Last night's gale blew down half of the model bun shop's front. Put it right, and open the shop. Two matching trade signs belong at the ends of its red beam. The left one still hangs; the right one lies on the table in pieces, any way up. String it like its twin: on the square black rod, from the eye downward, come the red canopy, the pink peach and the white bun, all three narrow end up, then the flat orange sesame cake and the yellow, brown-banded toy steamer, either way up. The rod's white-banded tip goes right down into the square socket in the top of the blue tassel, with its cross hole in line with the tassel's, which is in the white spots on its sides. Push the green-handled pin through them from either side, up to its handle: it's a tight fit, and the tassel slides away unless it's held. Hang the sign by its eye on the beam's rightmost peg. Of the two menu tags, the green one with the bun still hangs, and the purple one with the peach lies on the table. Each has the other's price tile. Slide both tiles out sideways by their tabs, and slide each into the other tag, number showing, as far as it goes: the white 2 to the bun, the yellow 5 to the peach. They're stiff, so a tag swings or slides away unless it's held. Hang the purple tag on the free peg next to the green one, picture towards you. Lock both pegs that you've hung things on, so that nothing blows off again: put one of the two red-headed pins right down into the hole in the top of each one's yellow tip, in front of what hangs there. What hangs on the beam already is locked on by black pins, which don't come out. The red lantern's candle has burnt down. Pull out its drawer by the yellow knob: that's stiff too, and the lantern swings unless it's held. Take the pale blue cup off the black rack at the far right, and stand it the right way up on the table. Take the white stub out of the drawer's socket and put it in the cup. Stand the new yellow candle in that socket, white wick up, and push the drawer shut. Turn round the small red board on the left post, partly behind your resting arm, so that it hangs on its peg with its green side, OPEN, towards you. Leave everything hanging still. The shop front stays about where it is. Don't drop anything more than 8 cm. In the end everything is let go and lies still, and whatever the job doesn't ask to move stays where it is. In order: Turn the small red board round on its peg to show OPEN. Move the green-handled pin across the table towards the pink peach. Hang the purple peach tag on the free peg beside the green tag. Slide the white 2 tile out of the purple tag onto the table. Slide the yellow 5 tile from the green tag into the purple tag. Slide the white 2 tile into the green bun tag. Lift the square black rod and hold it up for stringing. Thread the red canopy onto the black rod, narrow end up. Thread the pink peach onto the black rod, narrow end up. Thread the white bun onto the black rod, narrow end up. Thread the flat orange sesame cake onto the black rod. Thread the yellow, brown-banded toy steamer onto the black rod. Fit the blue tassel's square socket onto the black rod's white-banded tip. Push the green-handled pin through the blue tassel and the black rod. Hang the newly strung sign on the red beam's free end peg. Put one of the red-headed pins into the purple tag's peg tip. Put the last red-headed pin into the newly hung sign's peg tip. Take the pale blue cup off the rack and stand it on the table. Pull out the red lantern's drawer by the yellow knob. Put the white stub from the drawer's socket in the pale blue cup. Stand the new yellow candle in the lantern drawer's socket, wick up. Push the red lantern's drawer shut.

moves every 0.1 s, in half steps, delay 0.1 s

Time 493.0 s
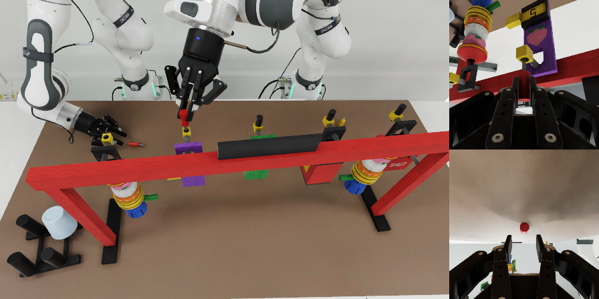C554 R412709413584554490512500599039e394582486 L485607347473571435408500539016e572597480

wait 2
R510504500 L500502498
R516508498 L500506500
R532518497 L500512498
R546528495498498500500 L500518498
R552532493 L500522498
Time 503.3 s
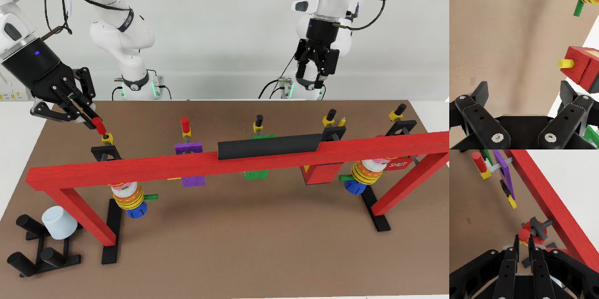C554 R441605342549585479460500408015e405589468 L563629399491591460470536588088e635585525

L507470478494500498500
L507472478494500500500
L502476480
L500484484
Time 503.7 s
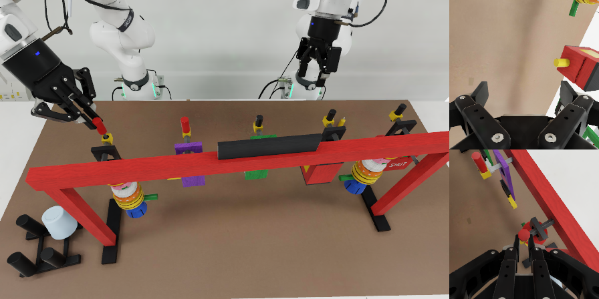C554 R441605342549585479460500408015e405589469 L564627398491591458470537588088e635585526

L496494488
L494502492
L494504492
L494506494
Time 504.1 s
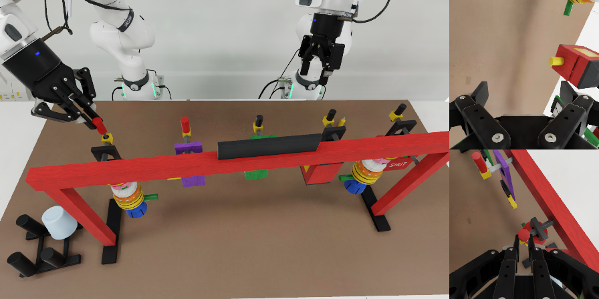C554 R441605342549585479460500408015e405589469 L565625397491590457470538587088e635585526

L494504494
L496502496
hold
hold
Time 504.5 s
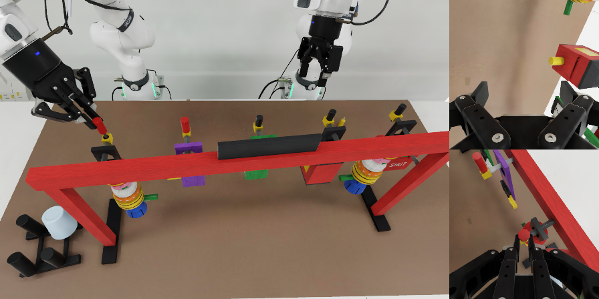C554 R441605342549584479461500408015e405589469 L564626396492590457471539588088e634584525

hold
hold
hold
hold
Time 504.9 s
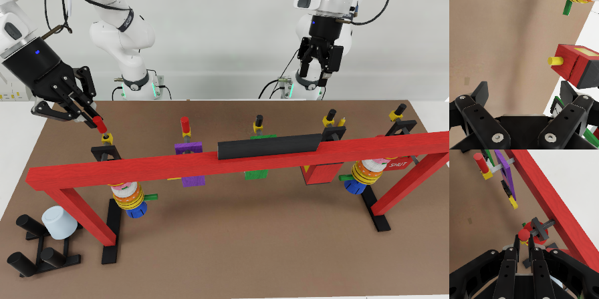C554 R441605343549585479461500408015e405589469 L564626396492590457470539587088e633584525

R500502496
R500506496
R500508496
R500514496
R500520496
R500524498
R500528498
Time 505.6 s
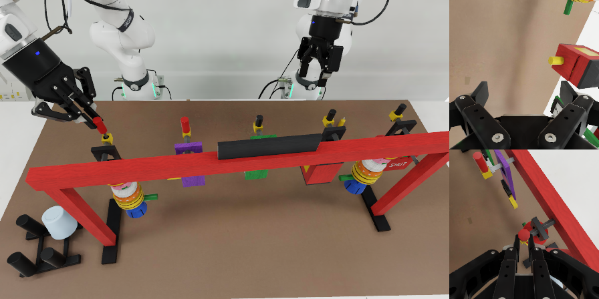C554 R441606342549585480461500408015e405589468 L564626396491590458470538587088e633584525

R502528498
R500524498
R500516500
R500510502
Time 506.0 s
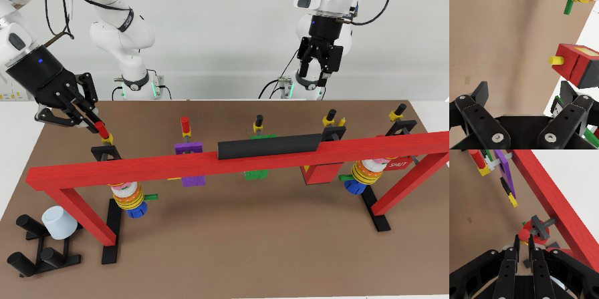C554 R441609342549585481461502408015e405589468 L564626396491590458470538588088e633584525

R500508502
R500506502
R500506502496500500522
R500504502496500500522
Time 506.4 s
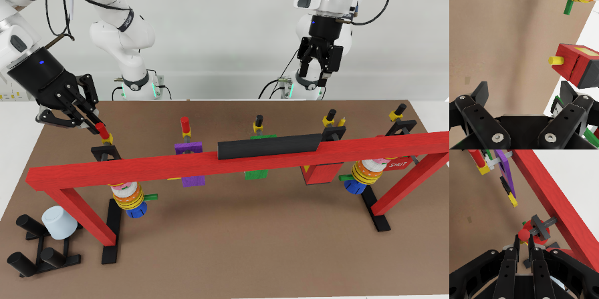C554 R441609342549585480461501408015e405589469 L564626396491590458470538588088e633584525

R500502502498500500522
R500502506500500500512
R496494510
R494486510
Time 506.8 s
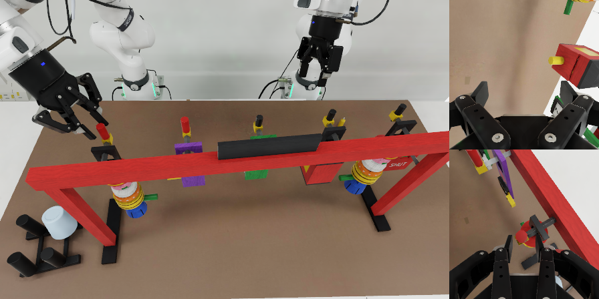C554 R441610342549584478461499408037e405588471 L564626396491590458470538588088e633584525

R486470512
R476460513
R462462515
R450468513502496498500
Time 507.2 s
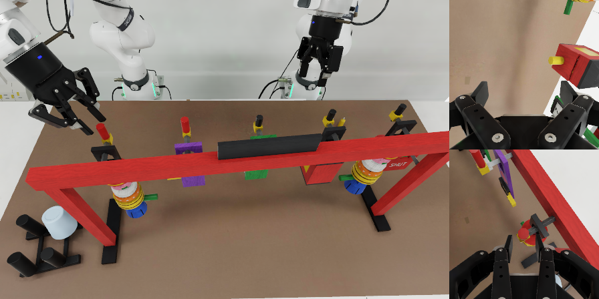C554 R440607343549584477460498408037e405587472 L564626396491590458470538587088e633584525

R434506502500492496540
R422542494498488494540
R412590486496486492540
R406626482496484490533
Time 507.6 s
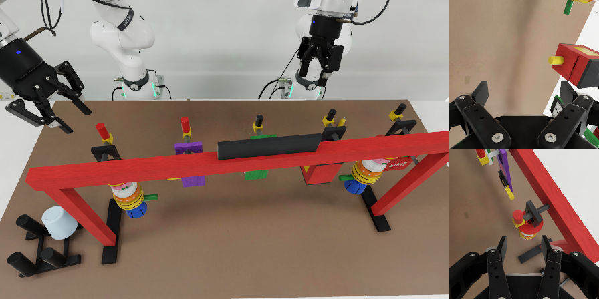C554 R431608343551583478464497407061e403587472 L564625396491590458470538587088e633584525

R406644480494484490520
R408650482492484490507
R410646482490484490500
R413644478490484490500
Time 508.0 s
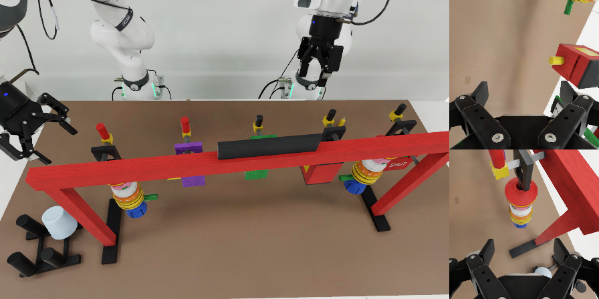C554 R414632340557580479472494404087e398587472 L564626396491590458470538588088e634584525

R411646472490482490500
R411646466490482490500
R409648460490482490500
R409648456488484490500
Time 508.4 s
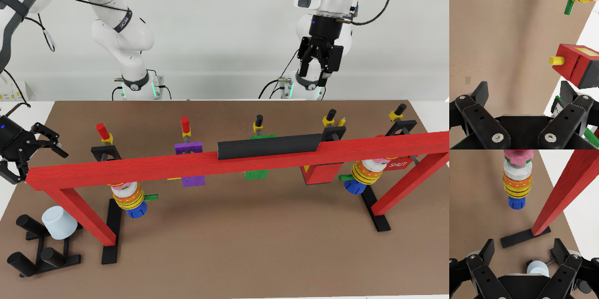C554 R402652339561576479479491403087e395590468 L564626396491590458470538588088e634584525

R409648456488484490500
R409648454488482490500
R417634456488484490500
R425618452488484490500
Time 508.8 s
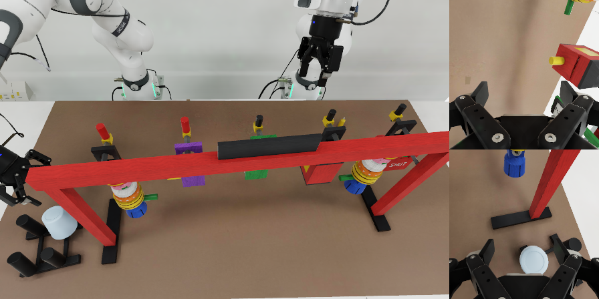C554 R388675337565573480485486402087e388597460 L564626396491590458470538588088e634584525

R443586453490488490500
R461560455492490492500
R481528462496492492500
R495506468498492494500
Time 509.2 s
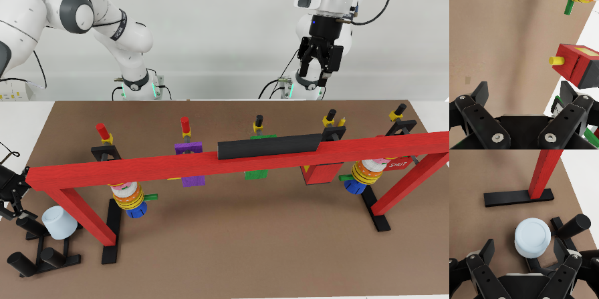C554 R379690334568571479489482402087e382605453 L564626396491590458470538588088e634584525

R503494474498492494500
R503492478498494494500
R502494482500494494500
R502498484500494494500
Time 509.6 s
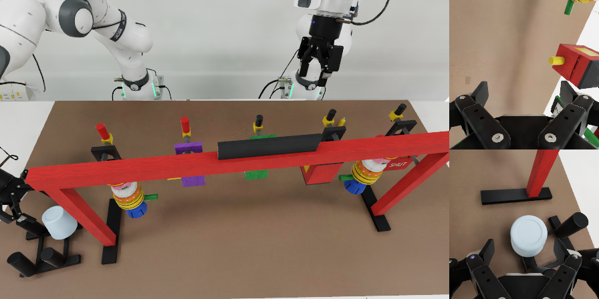C554 R378690333568570479490481402087e381607451 L564626396491590458470538588088e634584525

R498498482500496496500
R494494480
R492488480
R494482486
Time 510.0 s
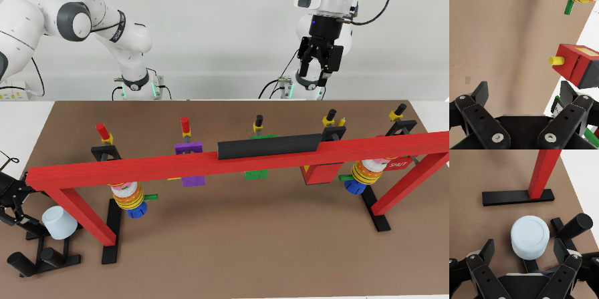C554 R379692332571568481491483402087e380609449 L564626396491590458470538588088e634584525

R496482492
R500488498
R500496502
R502502506
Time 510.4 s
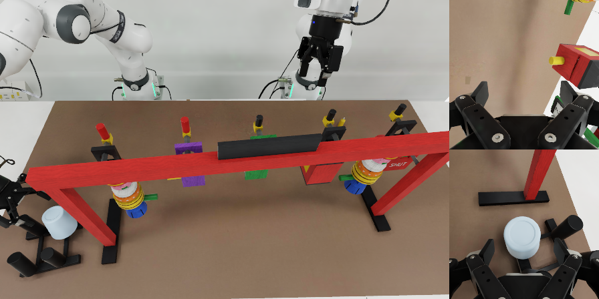C554 R378690329571568480491481402087e379610449 L564626396491590458470538588088e634584525

R502504508
R502504508
R502504508
R502502506
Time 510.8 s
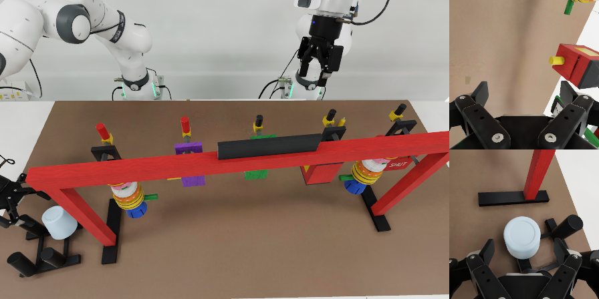C554 R378690330570568481491481402087e379610449 L564626396491590458470538588088e634584525

R502502506
R502500504
R502500504
hold
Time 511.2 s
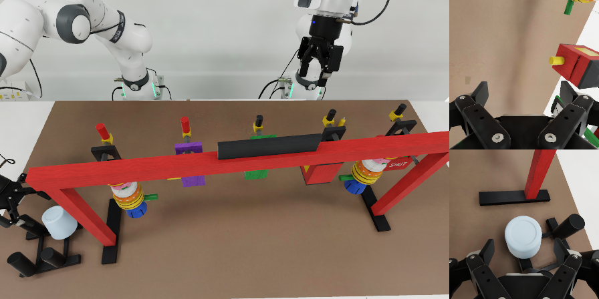C554 R378690330570569481491482402087e379610449 L564626396491590458470538588088e634584525

hold
hold
hold
hold
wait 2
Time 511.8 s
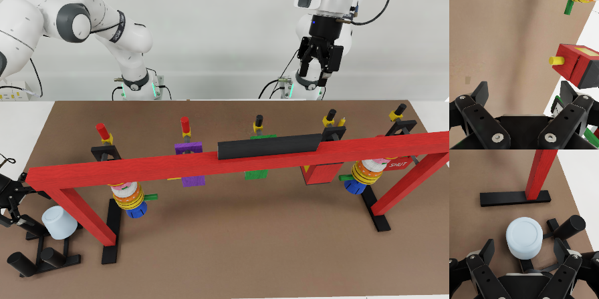C554 R379690330570569481491482402087e379610449 L564626396491590458470538588088e634584525

hold
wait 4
R506508496
R512514492
R524526491
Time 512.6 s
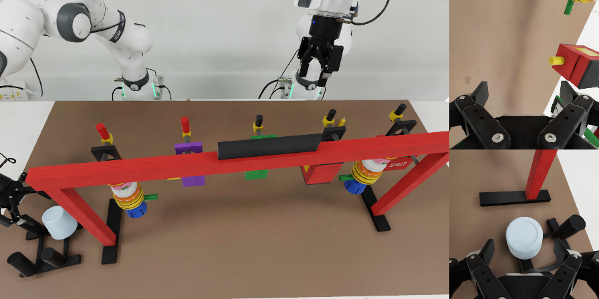C554 R379690330570569481491482402087e380609449 L564626396491590458470538588088e634584525

R532534489
R532536489
R530532489
R522524489
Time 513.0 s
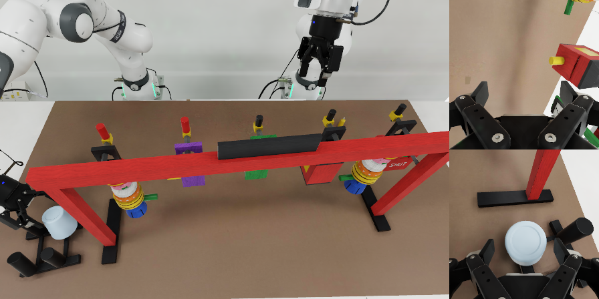C554 R383694330569570481491483402087e381609449 L564626396491590458470538588088e634584525

R514516488
R508510488496500496500
R504506488496500496500
R502504488496500496500
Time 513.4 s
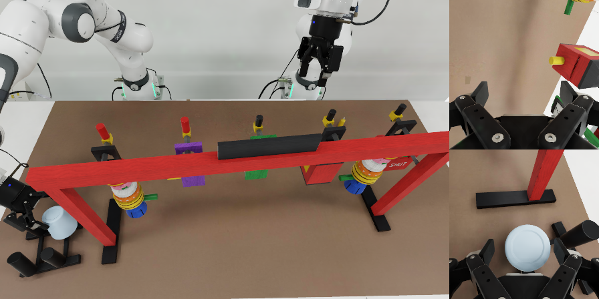C554 R385696330569570482491483402087e382609448 L564626396491590458470538588088e634584525

R502504488496500496500
R502504488496498496460
R504504490496498494460
R502504490496500496460
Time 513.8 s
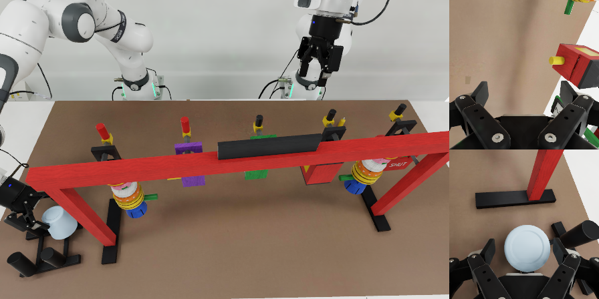C554 R385696330569570482491483402076e382609448 L564626396491590458470538588088e634584525

R500504490496500496460
R498504490496500496460
R498504492498500496460
R498496494498500498460
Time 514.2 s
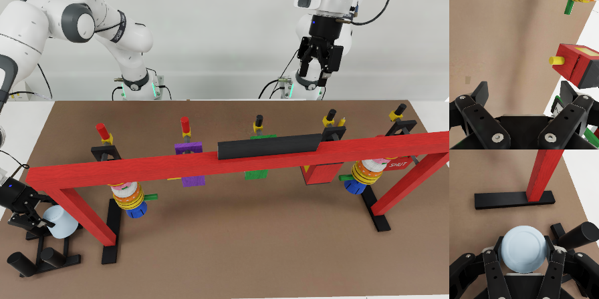C554 R386696329570569481491481402061e382610448 L564626396491590458470538588088e634584525

R496490498
R496472502
R496454508
R494430514
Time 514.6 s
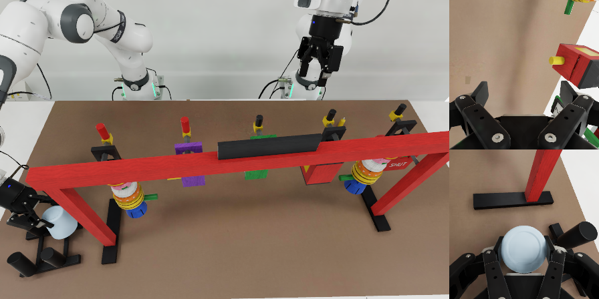C554 R385696328570569480491481402061e382610448 L564626396491590458470538588088e634584525

R493410522
R495394530
R495388536
R497386540508502500490
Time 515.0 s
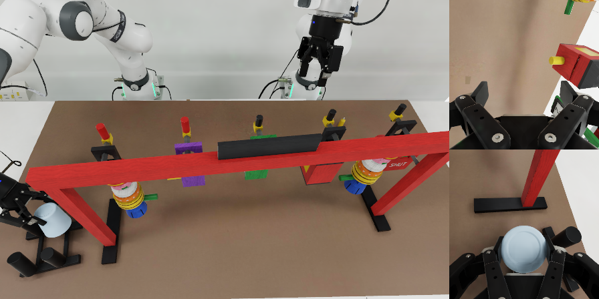C554 R384687328571568479492478403061e381608450 L564626396491590458470538588088e634584525

R497390544508502502490
R503400548514506500490
R511408552518508500490
R538426567532520497490
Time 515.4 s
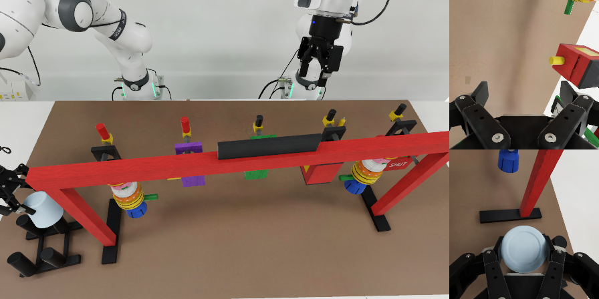C554 R384671330572566478490479403061e382603455 L564626396491590458470538588088e634584525

R566442578544530495490
R606464599562544490490
R641480615574554486490
R661490626582562486490
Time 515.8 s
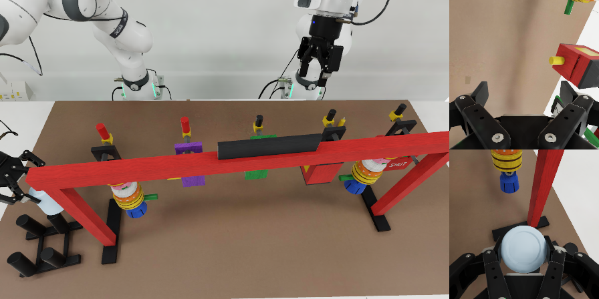C554 R395666337574565482473504404061e387597460 L564626396491590458470538588088e634584525

R667492630586568484490
R667492634586572484490
R661492634586574484490
R657492634586574484490
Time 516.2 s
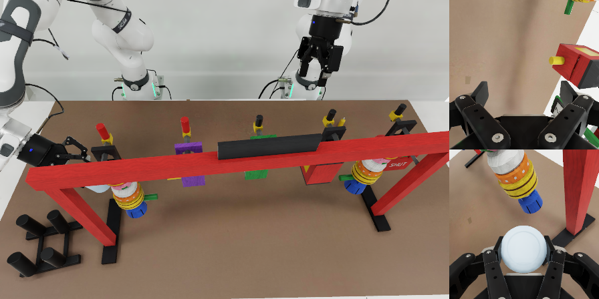C554 R418666348574566487450541424061e395589469 L564626396491590458470538588088e634584525

R655492634586574484490
R653492632586572484490
R651494628586572486490
R649494626586572488490
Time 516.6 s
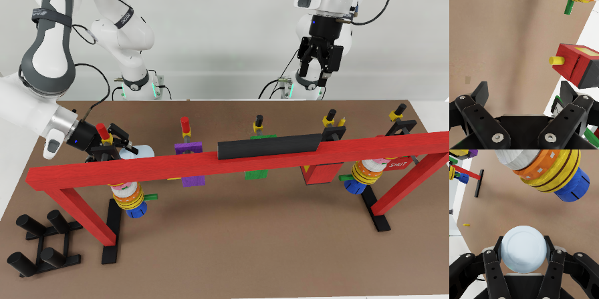C554 R444667363576564490436571469061e402583481 L564626396491590458470538588088e634584525

R647494624588572488490
R645494624588570490490
R643492622588570490490
R641492619588570490490
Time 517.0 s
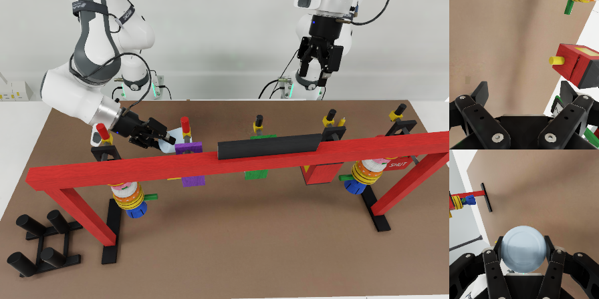C554 R469668377578563493440576525061e407581490 L564626396491590458470538588088e634584525

R639492617588568492490
R637494617588568492490 L490510502500504504500
R635494613588568494490 L480518506502506510500
R622494603582562496490 L456544517503514524500
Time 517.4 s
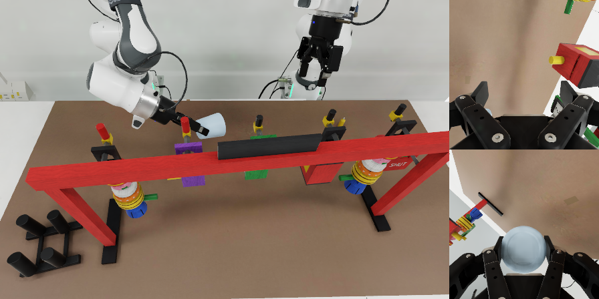C554 R494668391579561496461556573061e411580496 L564626396490590457470538587088e634585525

R608492595574556496490 L435568528505522538500
R574490574556544497490 L411592544509532552500
R547490555542534499490 L399608558508538562500
R513488534524522499490 L392614565508542568500
